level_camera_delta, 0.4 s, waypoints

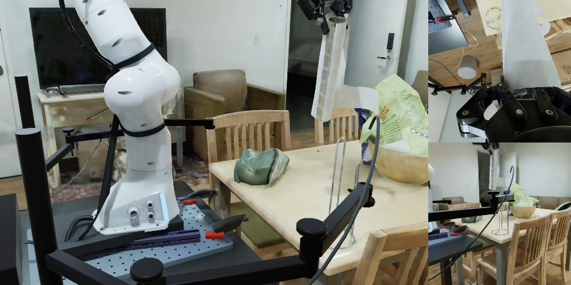R 289 25 963, 24 86 -44, 96 -14 24, 44. Camera 571, 0 31 95, 100 0 0

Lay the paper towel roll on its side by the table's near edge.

R506589547553529494460
